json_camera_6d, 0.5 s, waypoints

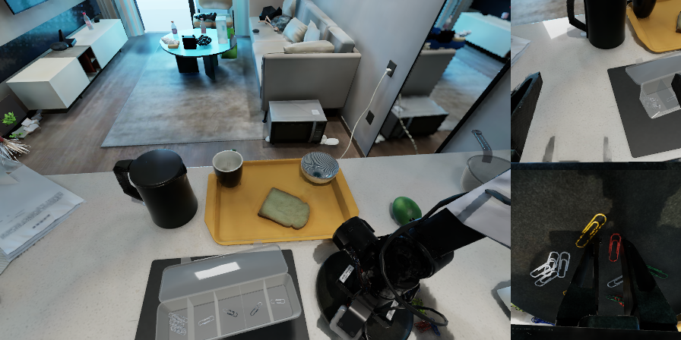R 212 283 484, -2 69 73, -70 -53 48, 16. L -286 212 196, 7 -53 85, 99 12 0, 101. Camera 573, 0 -68 -74
{"right": {"position": [0.212, 0.283, 0.484], "rotation": [-0.712, 0.502, -0.492, -0.702, -0.528, 0.477], "gripper": 0.016}, "left": {"position": [-0.286, 0.212, 0.196], "rotation": [0.101, -0.840, -0.534, 0.992, 0.123, -0.005], "gripper": 0.101}}

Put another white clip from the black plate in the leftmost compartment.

{"right": {"position": [0.226, 0.256, 0.486], "rotation": [-0.942, 0.238, -0.235, -0.334, -0.706, 0.624], "gripper": 0.015}, "left": {"position": [-0.286, 0.214, 0.198], "rotation": [0.101, -0.839, -0.535, 0.992, 0.124, -0.007], "gripper": 0.101}}
